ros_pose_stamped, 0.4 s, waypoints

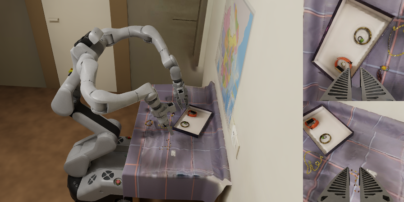R 518 -222 117, 37 16 -91, 41 -91 0, 29. L 602 103 78, 26 5 -96, -95 -19 -26, 26. Camera 539 -1547 1255, -9 82 -56, 99 11 0
right_pose: {position: {x: 0.5178, y: -0.2220, z: 0.1169}, orientation: {x: -0.957, y: -0.204, z: -0.203, w: 0.042}}
right_gripper: {position: 0.0294}
left_pose: {position: {x: 0.6018, y: 0.1034, z: 0.0782}, orientation: {x: -0.767, y: 0.628, z: -0.085, w: 0.103}}
left_gripper: {position: 0.0260}

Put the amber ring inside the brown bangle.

right_pose: {position: {x: 0.5179, y: -0.2220, z: 0.1170}, orientation: {x: -0.957, y: -0.204, z: -0.204, w: 0.042}}
right_gripper: {position: 0.0296}
left_pose: {position: {x: 0.5630, y: 0.1034, z: 0.0729}, orientation: {x: -0.892, y: 0.444, z: -0.049, w: 0.067}}
left_gripper: {position: 0.0273}
